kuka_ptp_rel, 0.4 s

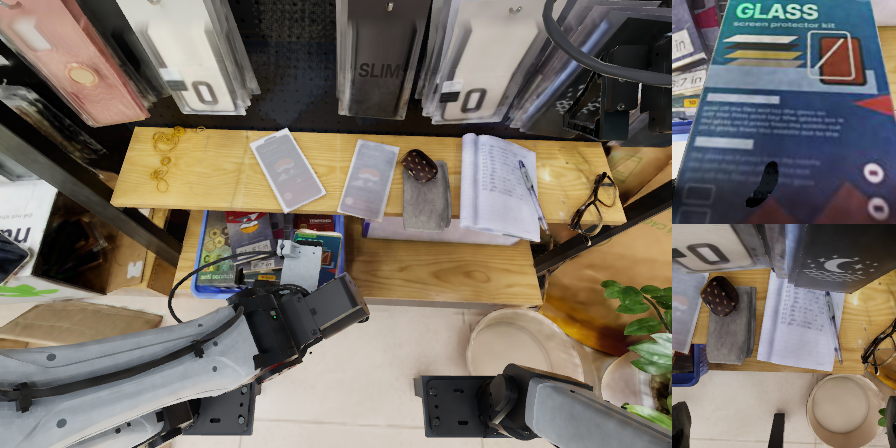R joints -13 77 99 -85 -7 -12, 273 -272 753, 46 2 -89, 2 -100 -1, 98. L joints -63 82 26 -19 -24 -56, 168 58 439, 48 -3 -88, -5 -100 1, 95. Camera 53 3 1000, 40 1 -92, 1 -100 0

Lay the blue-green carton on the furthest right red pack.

L: PTP_REL {A1 -0.56, A2 16.79, A3 1.80, A4 16.63, A5 -4.70, A6 0.08}
L: GRIP(88.1)
